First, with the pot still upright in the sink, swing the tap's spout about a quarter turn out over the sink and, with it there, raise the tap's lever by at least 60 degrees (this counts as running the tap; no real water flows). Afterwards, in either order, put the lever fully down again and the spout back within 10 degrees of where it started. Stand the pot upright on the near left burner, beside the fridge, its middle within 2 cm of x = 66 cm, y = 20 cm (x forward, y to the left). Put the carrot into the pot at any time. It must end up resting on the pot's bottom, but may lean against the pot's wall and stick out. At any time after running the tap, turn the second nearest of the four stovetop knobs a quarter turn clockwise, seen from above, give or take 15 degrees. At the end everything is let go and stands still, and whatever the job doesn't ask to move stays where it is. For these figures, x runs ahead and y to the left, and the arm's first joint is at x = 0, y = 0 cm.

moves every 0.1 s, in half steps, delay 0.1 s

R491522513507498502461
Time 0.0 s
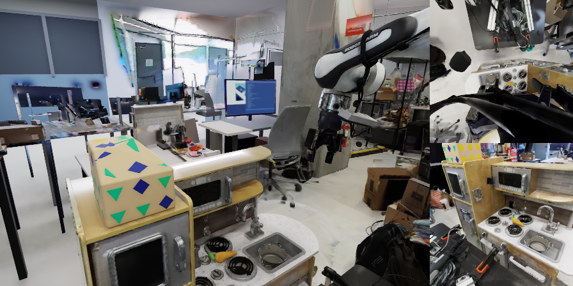C516 R584576439482597487415478453088e620487332

R484542524514498506461
R469584547527496513463
R456616560537494518473
R445644573544492520484
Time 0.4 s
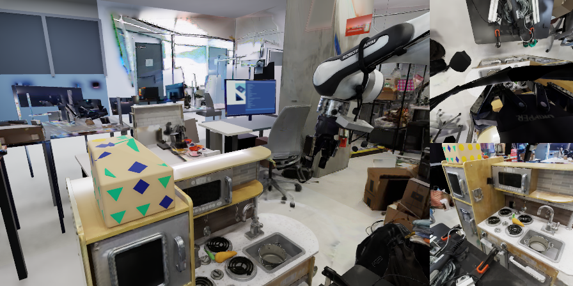C516 R581584446478597498416480450055e619487334

R441660579548490521493
R441662587548490521500
R446650590545492517500
R466616573534494508500
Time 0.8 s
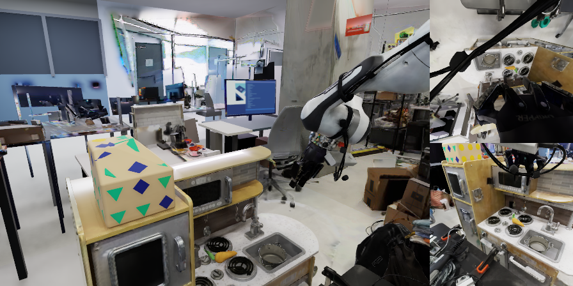C516 R571604455466592518420481443049e614488342

R470602578531494505500
R473568567525496505500
R463568583528494508500
R471554574523496506500
